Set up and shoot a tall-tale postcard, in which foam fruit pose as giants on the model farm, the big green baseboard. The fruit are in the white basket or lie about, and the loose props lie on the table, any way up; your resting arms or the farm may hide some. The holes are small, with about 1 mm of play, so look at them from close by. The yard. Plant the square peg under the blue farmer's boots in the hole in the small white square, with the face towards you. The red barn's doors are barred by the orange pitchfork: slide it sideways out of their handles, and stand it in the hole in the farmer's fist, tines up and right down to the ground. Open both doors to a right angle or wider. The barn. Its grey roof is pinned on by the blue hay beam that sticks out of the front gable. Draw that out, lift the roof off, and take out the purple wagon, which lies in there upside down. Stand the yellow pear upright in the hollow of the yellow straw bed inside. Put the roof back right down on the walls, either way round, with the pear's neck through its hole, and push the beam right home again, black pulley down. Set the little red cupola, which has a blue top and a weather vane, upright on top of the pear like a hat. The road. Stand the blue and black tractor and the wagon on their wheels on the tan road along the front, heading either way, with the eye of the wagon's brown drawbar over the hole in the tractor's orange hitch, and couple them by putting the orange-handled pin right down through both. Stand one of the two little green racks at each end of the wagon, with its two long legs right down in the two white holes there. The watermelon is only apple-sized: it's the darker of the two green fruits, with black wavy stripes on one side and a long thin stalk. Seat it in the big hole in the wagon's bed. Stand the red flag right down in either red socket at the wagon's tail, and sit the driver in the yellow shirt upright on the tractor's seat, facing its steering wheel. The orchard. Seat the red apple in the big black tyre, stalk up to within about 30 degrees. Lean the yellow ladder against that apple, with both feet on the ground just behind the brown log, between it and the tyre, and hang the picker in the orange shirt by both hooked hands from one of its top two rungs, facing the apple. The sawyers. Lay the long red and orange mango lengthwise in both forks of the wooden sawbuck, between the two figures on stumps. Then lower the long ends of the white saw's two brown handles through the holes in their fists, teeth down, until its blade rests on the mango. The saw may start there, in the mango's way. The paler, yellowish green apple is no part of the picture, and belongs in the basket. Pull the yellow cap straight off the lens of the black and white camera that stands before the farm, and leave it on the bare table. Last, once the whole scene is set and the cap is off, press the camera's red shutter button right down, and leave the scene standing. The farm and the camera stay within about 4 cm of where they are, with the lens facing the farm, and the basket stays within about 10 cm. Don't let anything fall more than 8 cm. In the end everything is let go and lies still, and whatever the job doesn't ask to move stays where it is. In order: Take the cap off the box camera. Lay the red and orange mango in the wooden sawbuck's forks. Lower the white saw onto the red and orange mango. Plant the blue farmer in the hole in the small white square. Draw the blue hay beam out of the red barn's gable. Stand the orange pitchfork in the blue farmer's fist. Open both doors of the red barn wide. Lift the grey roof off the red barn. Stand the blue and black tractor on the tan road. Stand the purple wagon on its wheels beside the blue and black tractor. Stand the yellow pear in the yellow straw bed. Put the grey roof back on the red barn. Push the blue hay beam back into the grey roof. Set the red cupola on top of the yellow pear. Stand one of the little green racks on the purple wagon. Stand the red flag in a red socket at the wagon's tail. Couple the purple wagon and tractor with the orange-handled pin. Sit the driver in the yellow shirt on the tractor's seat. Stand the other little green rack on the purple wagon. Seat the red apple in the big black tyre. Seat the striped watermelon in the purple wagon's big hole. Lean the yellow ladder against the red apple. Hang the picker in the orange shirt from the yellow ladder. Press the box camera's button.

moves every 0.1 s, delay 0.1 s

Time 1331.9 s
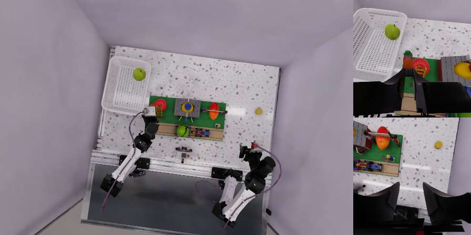C587 R600799224496567574600501504056 L468813276500537593600502500017

L520512506511507498490
L514516505508505498490
L511512503506504497490
L510508502505503496490
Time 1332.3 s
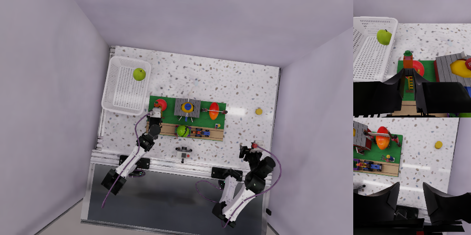C587 R600799224496567574600501504056 L472817278505530595600504494017

L509504500505503496490
L508503499504503497490
L507504498503503497490
L507505498502503498490
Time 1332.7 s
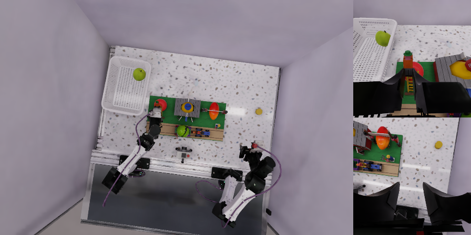C587 R600799224496567574600501504056 L473818279506528596600503493017

L507505498502503498490
L507506497501503498490
L506505497501502499490
L506501499
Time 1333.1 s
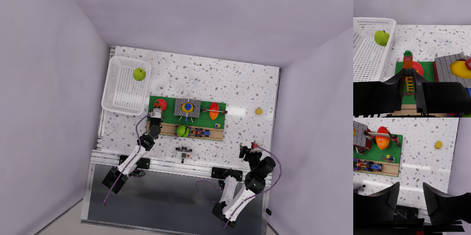C587 R600799224496567574600501504056 L474819279507527596600503492017

L504497500
L501497501
hold
hold
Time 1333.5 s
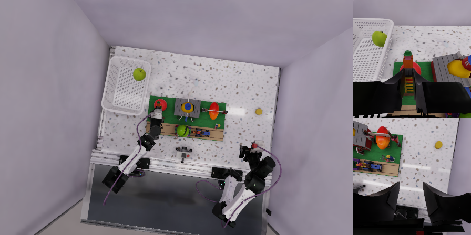C587 R600799224496567574600501504056 L475819279509526596600502491017

hold
hold
L499507496500501500490
L499513492
L499519489
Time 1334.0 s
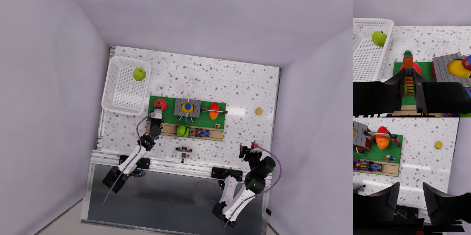C587 R600799224496567574600501504056 L475820278509526596600502491017

L500517490
L501510494
L500507496502500498490
L500505497502499498490
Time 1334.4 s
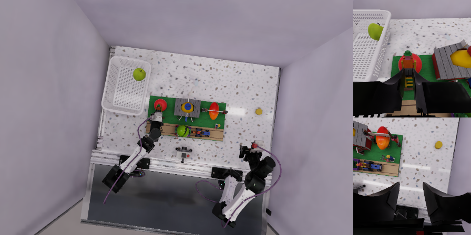C587 R600799224496567574600501504056 L475826274511528596599503488017

L499505498
L499504499
L499503499
L498503499
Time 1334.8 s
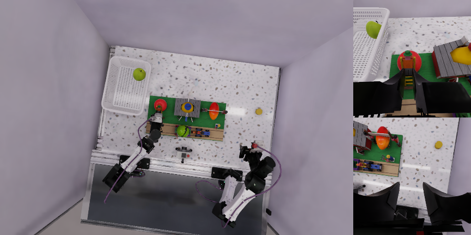C587 R600799224496567574600501504056 L475829273511527596599502487017

L499503499
L498504499
L498505498
L498503499
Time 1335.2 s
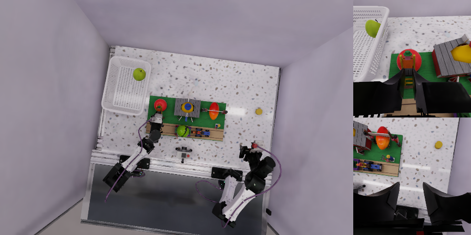C587 R600799224496567574600501504056 L475830272512527596599502487017

hold
L498501501
L498501501
L498501500
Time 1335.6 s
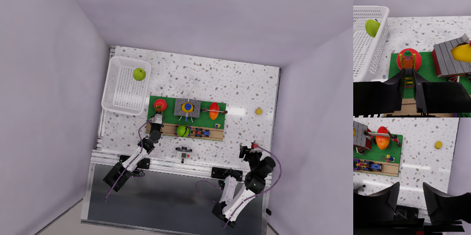C587 R600799224496567574600501504056 L475830272512526596599502487017

hold
hold
hold
hold
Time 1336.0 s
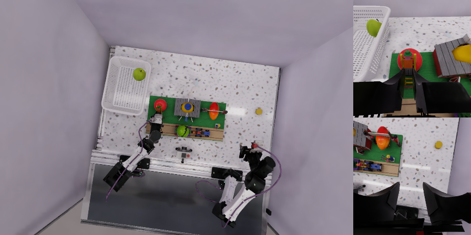C587 R600799224496567574600501504056 L474830272510526596599502489017

hold
hold
L500500500500500500514
L500500500500500500514
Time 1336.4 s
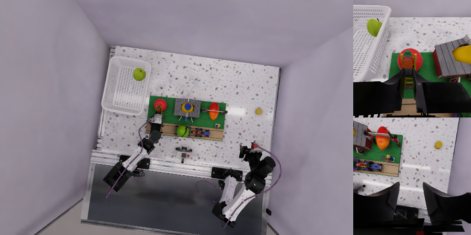C587 R600799224496567574600501504056 L474830272510526596599502489018

L500500500500500500512
hold
hold
hold
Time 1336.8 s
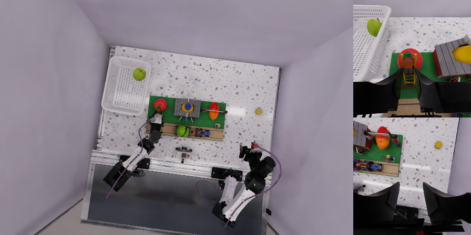C587 R600799224496567574600501504056 L474830272510526596599501489030

hold
L499498494499501501500
L498497487499502502500
L497488481
L496480478500501501500
L495481480
L494488482
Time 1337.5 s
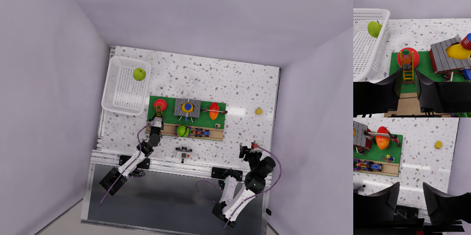C587 R600799224496567574600501504056 L475825267513523596599500487030

L493497486496498503500
L493501489496498504500
L494500493497498503500
L496499497498498502500
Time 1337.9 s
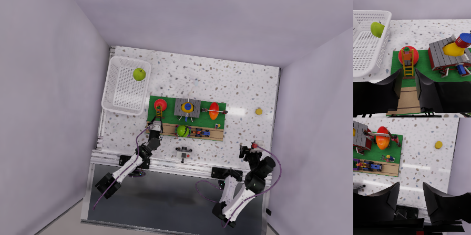C587 R600799224496567574600501504056 L474823263512524596599501487030

L497498499
L498497500
L499496500
L500496500
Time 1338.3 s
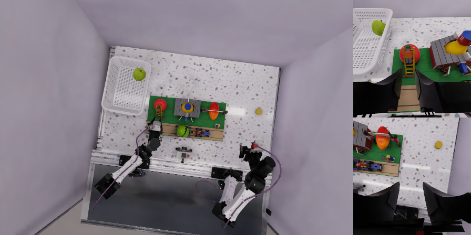C587 R600799224496567574600501504056 L473824262511526596599502488030

L500494501
L501493501
L502492502
L502493502
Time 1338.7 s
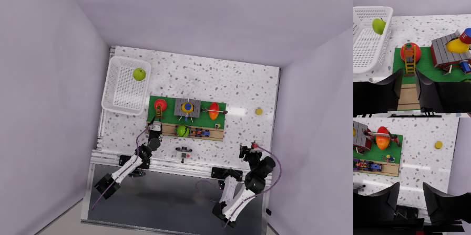C587 R600799224496567574600501504056 L473824262510527596599503488030

L501496502
hold
hold
hold
R487503505495499506487 L490497507497501504500
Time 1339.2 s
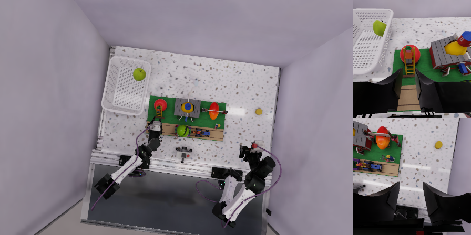C587 R600799224496567574600501504056 L473823262511526596599502488030

R475507510490498512487 L479494514493501508500
R452511514481497519468 L458487518487503512500
R438513514473499524477 L443485516481505517500
R427513508467503521463 L435486500476509517500
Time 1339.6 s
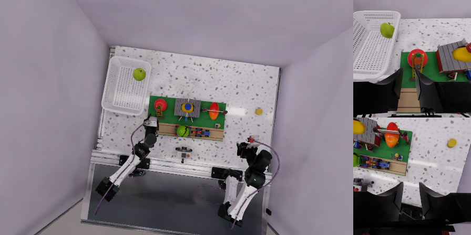C587 R590802227483573566599513511030 L465817268505530595600505493030

R425514501464507517478 L436491483472513515500
R424514491464510509488 L445495462470517510500
R427514484465511503500 L453496448470518505500
R429516477468512496500 L470496441473519500500
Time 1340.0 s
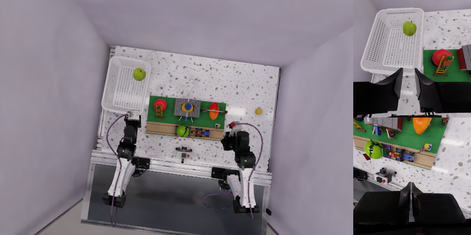C587 R564808229466588535594532509000 L440806268499546589599513494030

R432517472470513491500 L484496439477518496500
R436518465475513485500 L499500445482517493500
R439518461479512481500 L507502452485516492500
R448518458485512479500 L512503463489514492500
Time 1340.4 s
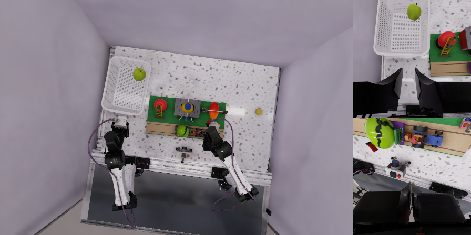C587 R539814220473596507596527500000 L429799253505560580599509487030

R456517458489511478500 L513501471492512493500
R472518465494511481500 L512502480494510494500
R483518473497510483500 L511502485496508495500
R496518486500509488500 L509502491498507497500
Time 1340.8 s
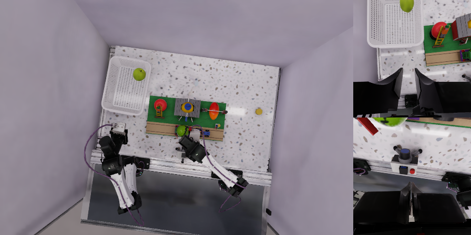C587 R522820207489599496599511496000 L430798245512564576598503481030

R504519494501508491500 L508502494499506497500
R508517498501506493500 L507501497499506498500
R509517499501504493500 L506501499500505498500
R507511500501502495500 L506501499500505498500
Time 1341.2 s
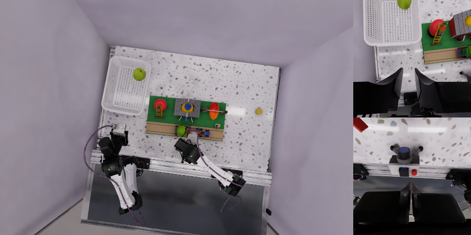C587 R520824205494600495599505490000 L431798243514565575598502480030

R507508500501502495500 L505501500500505498500
R508507499500501495500 L504501500500504499500
R509506498500501494500 L503502500
R509506497500501494500 L502502500
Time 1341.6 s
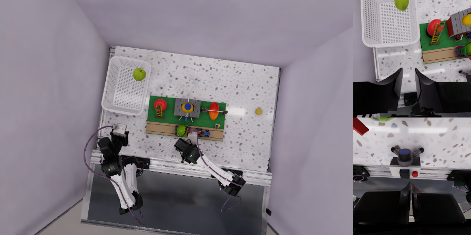C587 R519825205493600496599506489000 L432797243517564575597501477030

R510506497500501494500 L501502500
R509506497500501494500 L500502500
R506504498500500496500 L500502500
R504502498 L500502500
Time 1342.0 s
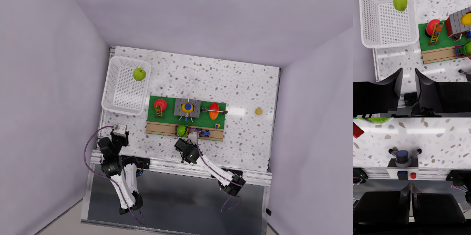C587 R521827205496600497599503489000 L432797243518564575597501475030

R504500498 L499502500
R503499498 L499502500
R502499498
R501499499
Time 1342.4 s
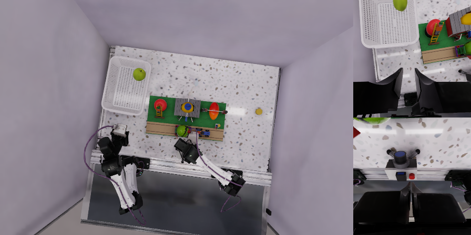C587 R521827205498600497599502489000 L432797243518564575597501475030

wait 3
R499505500
R498509500
R497511500
R495510502
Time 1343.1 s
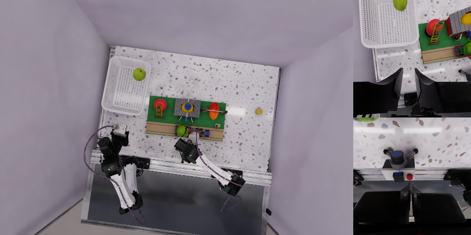C587 R523828204500600496599499489000 L432798243518564574597501475030

R493510503501501503500
R493508504501501503500
R493508504501501503500
R493508504501501503500
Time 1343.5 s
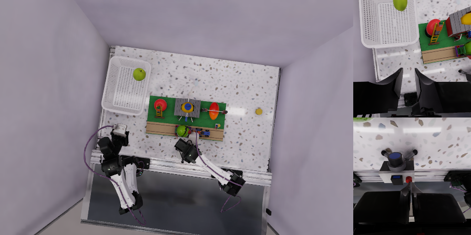C587 R523831204500600496599499489000 L432798243518564574597501475030

R493509503
R494510503
R494508503
R494507503
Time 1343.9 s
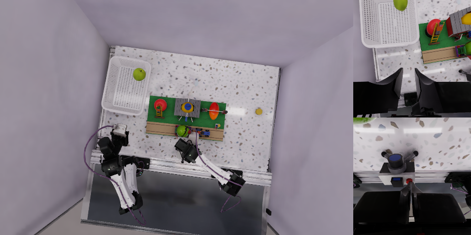C587 R523833204500600496599500489000 L432798243518564574597501476030

R494504503
R495504502
R495504502
R495504502
R495504502
R495504502
R495504502
R495504502
R495504502
R495504502
R495504502
R495504502
R495504502
R497496501500500501500
R500487500
R500478500
R500468500
R499464500
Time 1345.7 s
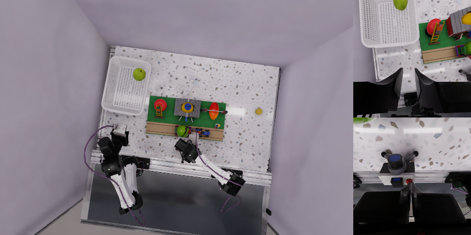C587 R523832204500600496599500489000 L432798243518565574597501476030

R500464499
R504470497
R506475496
R506480496
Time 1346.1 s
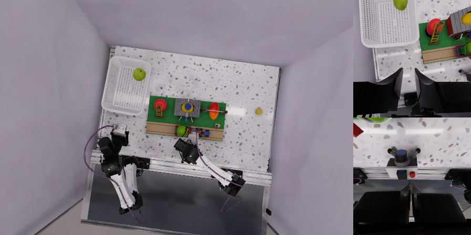C587 R521825205498600497599502488000 L432798243518565574597501476030

R505484496
R504485497
R503486498
R502486498
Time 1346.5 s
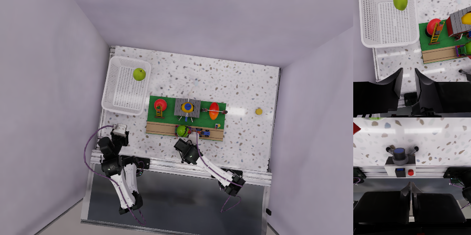C587 R522824204499600496599500488000 L432798243518565574597501476030

R502486499
R501487499
R502491498
R502495498
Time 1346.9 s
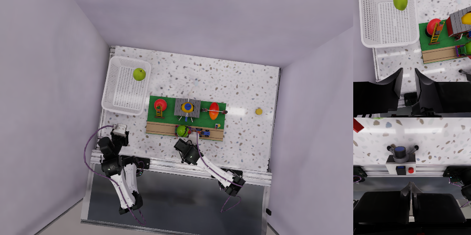C587 R522822204499600496599501488000 L432798243518565574597501476030

R502497499
R500498500
R500498501
R499498501
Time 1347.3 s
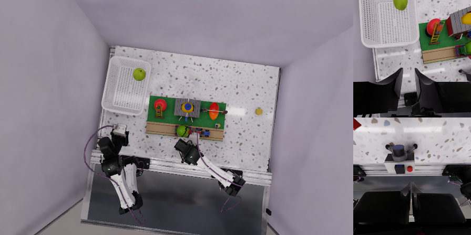C587 R522821204500600495599500488000 L432798243518565574597501476030

hold
hold
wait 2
R507497509501500503514
R515493517501500506510
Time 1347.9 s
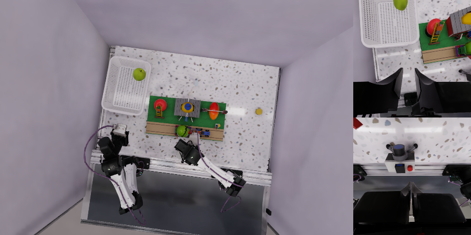C587 R523821204499600496599501489000 L432798243518565574597501476030

R532487530504500511527
R546484539507499515516
R558484539511496516534
R561485537514493516523
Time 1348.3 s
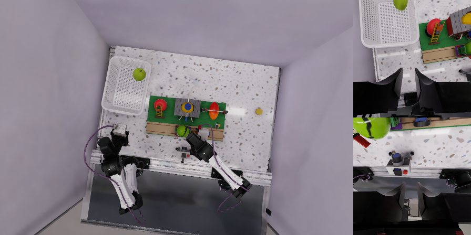C587 R533815213488599501598512482030 L432798243518565574597501476030

R563487531519491513527
R563489528522489511512
R565490522527489506508
R567490520530488502500
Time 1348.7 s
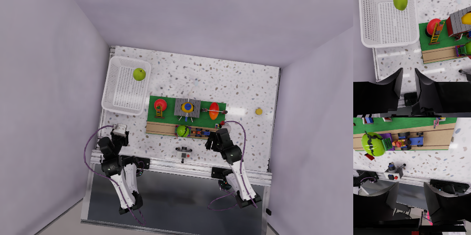C587 R555808223475595520594529483060 L432798243518565574597501476030

R568490514533488496500
R569489511534489490500
R563491507532489485500
R558491505530489481500
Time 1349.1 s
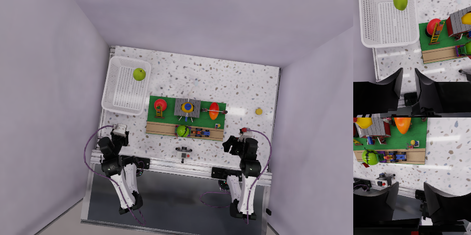C587 R579803225479585549595530490060 L432798243518565574597501476030

R546494504525489480500
R538495504520490480500
R528497506515491483500
R522498507512492486500
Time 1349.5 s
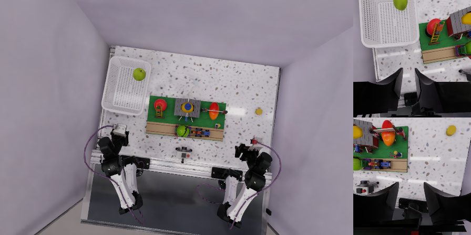C587 R594800222493574567599514496060 L432798243518565574597501476030

R517500509509493490500
R514501509507495492500
R509501510505495495500
R506503511504495497500
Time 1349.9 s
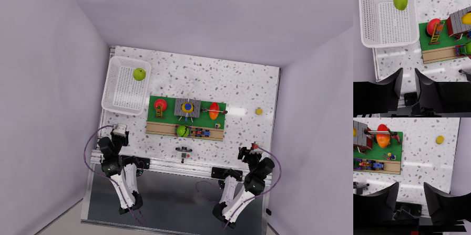C587 R599799221498569572600504499060 L432798243518565574597501476030

R505503511503496498500
R504504511502496499500
R504504511502497499500
R504504510502497499500
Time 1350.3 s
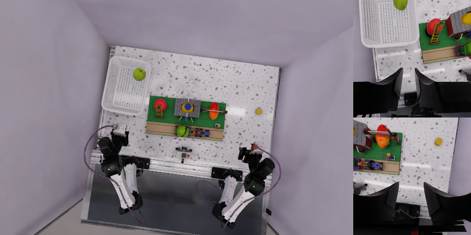C587 R599799221498568573600502501060 L432798243518565574597501476030

R503503509502497499500
R502501507
R502500504
R501501502
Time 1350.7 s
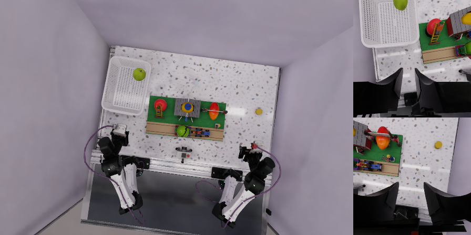C587 R600799224497567575600501504060 L432798243518565574597501476030

hold
hold
hold
hold
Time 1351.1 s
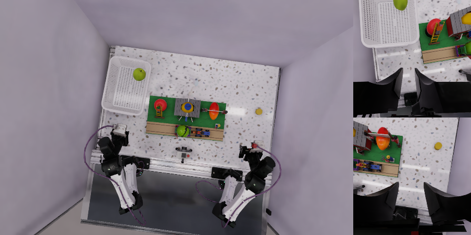C587 R600799224496566575600501504060 L432798243518565574597501476030

hold
hold
hold
hold
